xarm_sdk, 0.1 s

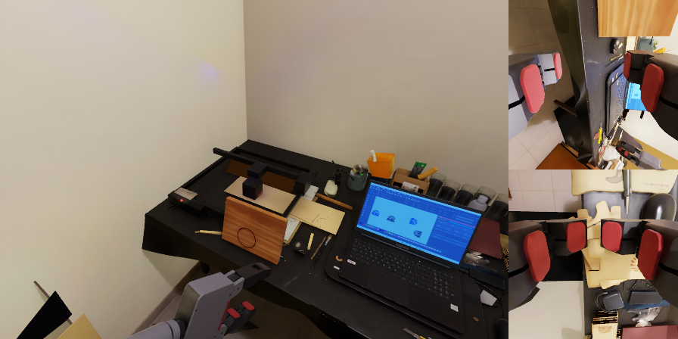R 374 -835 60, 0 6 -100, 51 86 5, 3. L 529 1 101, 61 -55 -57, 43 -38 82, 106. Base. Camera 130 1 802, 83 0 -56, 0 -100 -1
right.set_servo_cartesian([373.9, -834.5, 60.2, 177.0, -1.9, 149.3])
right.set_gripper_position(22)
left.set_servo_cartesian([529.3, 1.3, 101.0, 125.0, 0.1, 48.0])
left.set_gripper_position(850)
base.move(0.0, 0.0, 0.0)

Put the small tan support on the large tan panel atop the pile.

right.set_servo_cartesian([371.9, -837.7, 57.6, 176.9, -2.6, 149.7])
right.set_gripper_position(0)
left.set_servo_cartesian([529.3, 1.3, 100.9, 125.1, -0.1, 48.0])
